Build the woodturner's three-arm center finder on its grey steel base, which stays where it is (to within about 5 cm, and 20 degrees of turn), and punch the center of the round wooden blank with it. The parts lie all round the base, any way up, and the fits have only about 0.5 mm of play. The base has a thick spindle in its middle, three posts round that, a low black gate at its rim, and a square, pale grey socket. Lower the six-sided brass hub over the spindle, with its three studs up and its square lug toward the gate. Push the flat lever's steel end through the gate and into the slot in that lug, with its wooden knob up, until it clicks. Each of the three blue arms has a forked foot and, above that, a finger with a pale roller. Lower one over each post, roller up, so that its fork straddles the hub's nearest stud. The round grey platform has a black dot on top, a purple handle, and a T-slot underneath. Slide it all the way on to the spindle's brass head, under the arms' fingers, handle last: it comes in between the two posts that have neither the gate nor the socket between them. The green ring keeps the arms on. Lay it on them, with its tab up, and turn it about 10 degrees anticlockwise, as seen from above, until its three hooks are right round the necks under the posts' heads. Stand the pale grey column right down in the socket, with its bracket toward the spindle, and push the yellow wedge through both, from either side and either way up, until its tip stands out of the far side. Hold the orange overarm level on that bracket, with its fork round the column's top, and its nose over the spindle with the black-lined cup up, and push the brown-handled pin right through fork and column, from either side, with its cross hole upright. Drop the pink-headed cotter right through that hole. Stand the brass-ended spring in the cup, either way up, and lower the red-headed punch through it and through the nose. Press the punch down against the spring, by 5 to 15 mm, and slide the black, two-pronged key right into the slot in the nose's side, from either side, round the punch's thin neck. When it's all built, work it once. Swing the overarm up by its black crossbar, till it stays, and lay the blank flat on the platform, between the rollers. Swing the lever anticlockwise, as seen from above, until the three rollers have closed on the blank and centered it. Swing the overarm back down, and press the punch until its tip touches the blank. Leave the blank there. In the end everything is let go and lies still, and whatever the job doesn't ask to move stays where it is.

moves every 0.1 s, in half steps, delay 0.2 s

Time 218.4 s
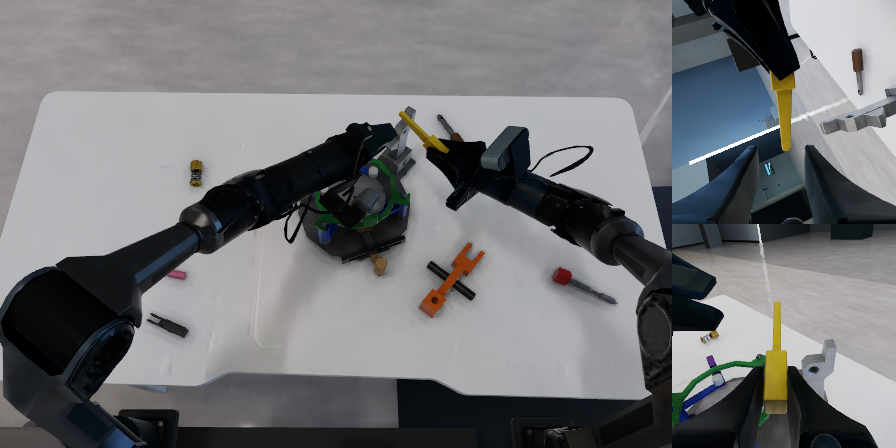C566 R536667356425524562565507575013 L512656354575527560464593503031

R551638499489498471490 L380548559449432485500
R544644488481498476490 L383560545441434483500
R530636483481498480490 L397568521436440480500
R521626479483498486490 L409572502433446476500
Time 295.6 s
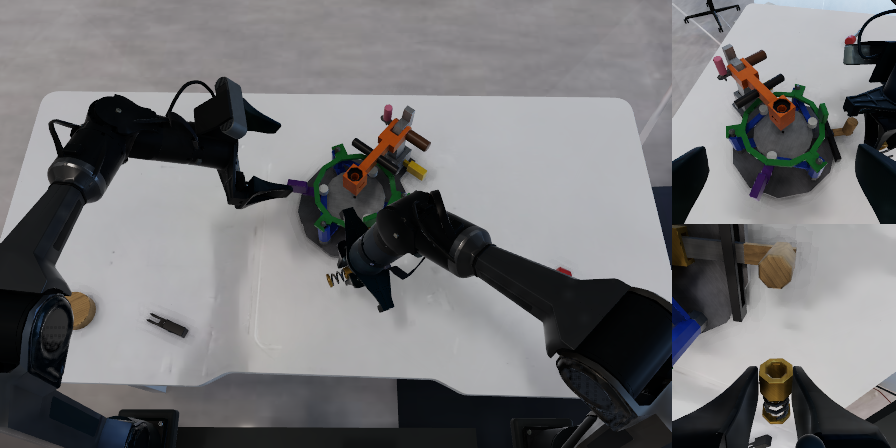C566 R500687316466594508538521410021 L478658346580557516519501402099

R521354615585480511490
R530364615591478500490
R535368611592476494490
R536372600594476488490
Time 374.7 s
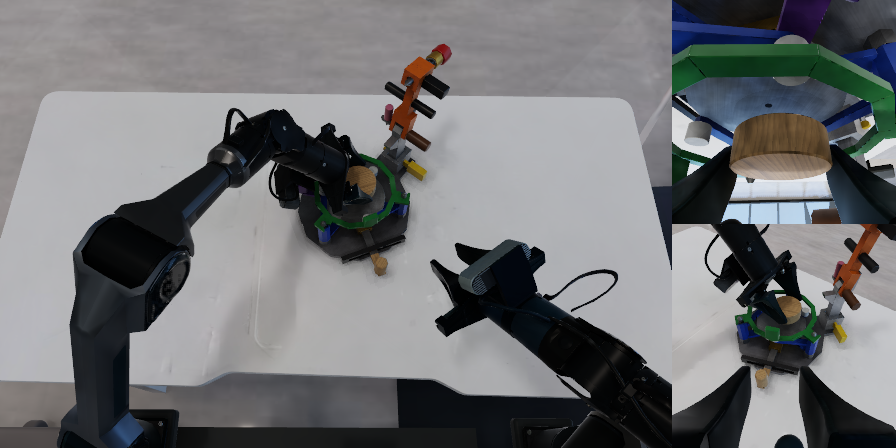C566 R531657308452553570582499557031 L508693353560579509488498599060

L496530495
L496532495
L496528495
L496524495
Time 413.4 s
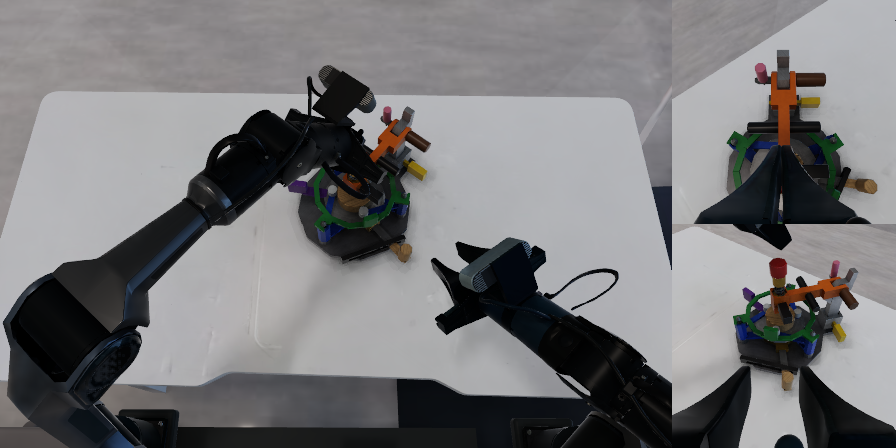C566 R532657309452553570582500557031 L505659353541576550577501437000

hold
L497484496499500502540
L494464494499500502540
L485442482500500500540
L475428470500500500540
L473432467500500500540
L472440468499500502539
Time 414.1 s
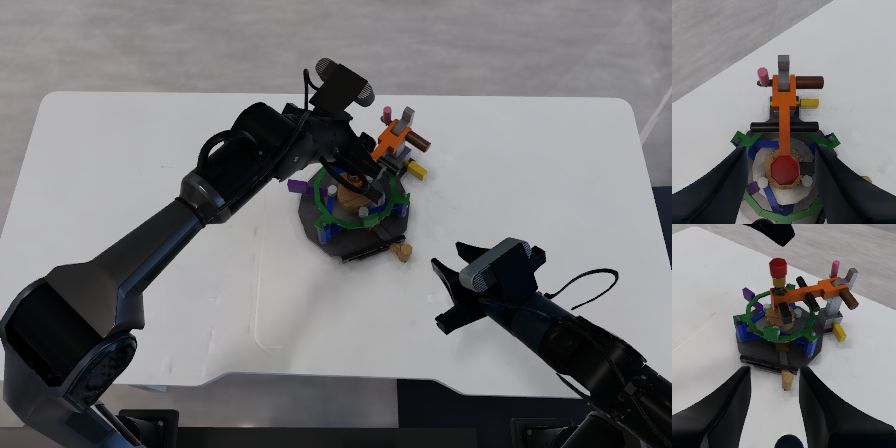C566 R532657309452553570582500557031 L503651351541576551578501437060

L476456473499500502523
L480468478497500501508
L489482487
L495492493
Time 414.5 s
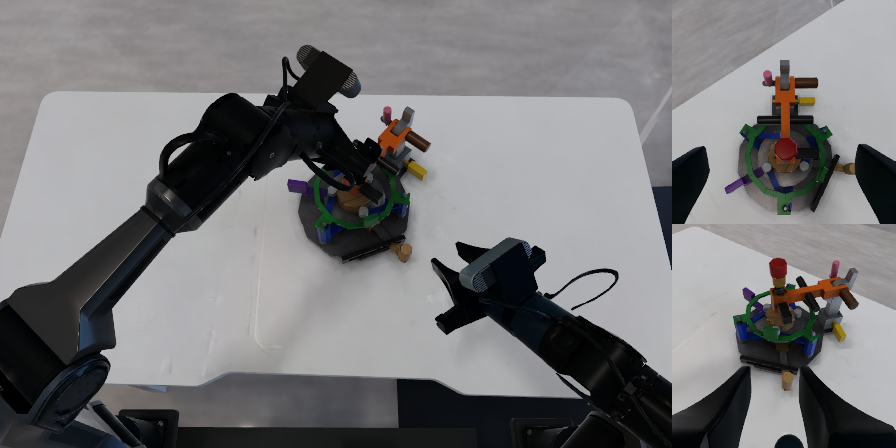C566 R532657309452553570582500557031 L499642346541576551578501437099

L497496496
hold
hold
L499498497
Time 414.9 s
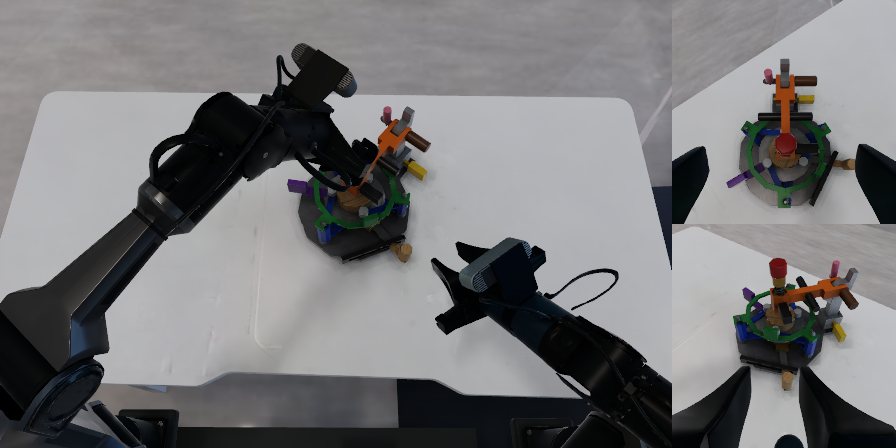C566 R532657309452553570582500557031 L499642346541576551578501437099

hold
hold
hold
hold
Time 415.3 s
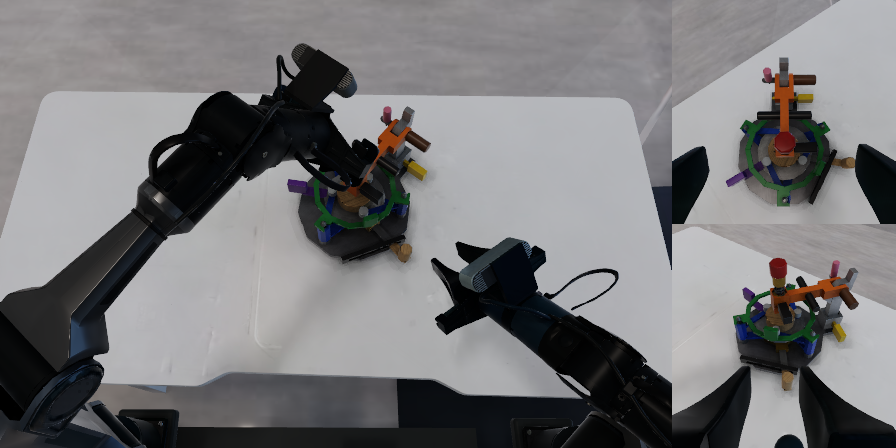C566 R532657309452553570582500557031 L499641345541576550578500437099

hold
hold
hold
hold
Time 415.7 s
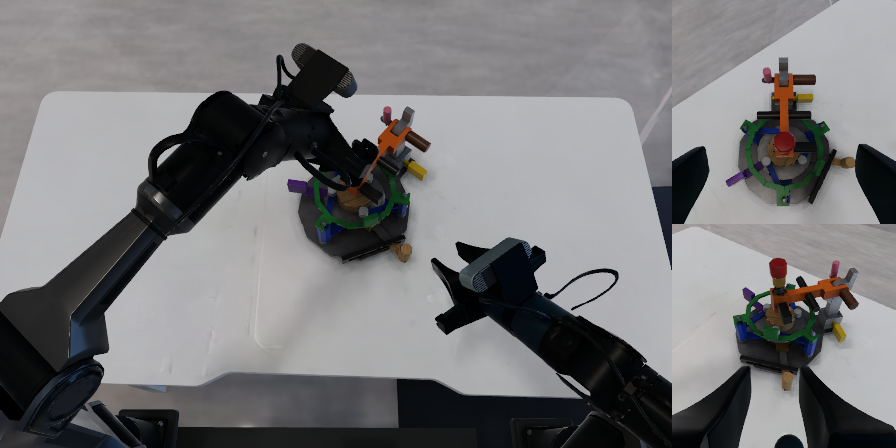C566 R532657309452553570582500557031 L499641345541576550578500437099

hold
hold
hold
hold
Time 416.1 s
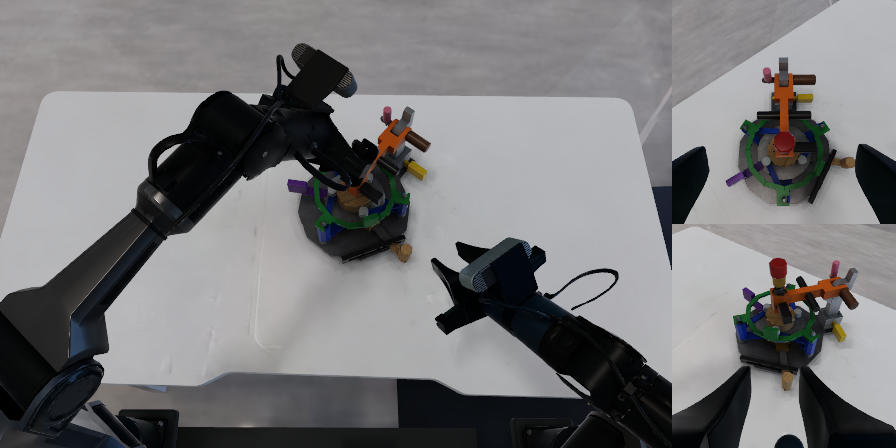C566 R532657309452553570582500557031 L499641345541576550578500437099

hold
hold
hold
hold
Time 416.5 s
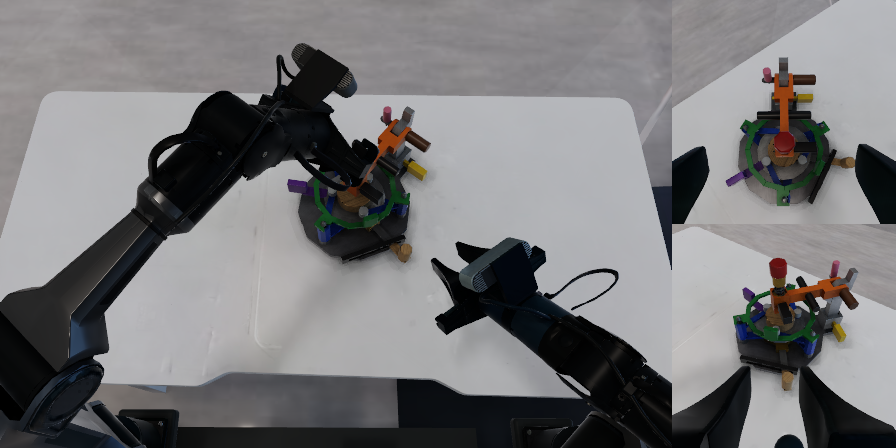C566 R532657309452553570582500557031 L499641345541576550578500437099

done
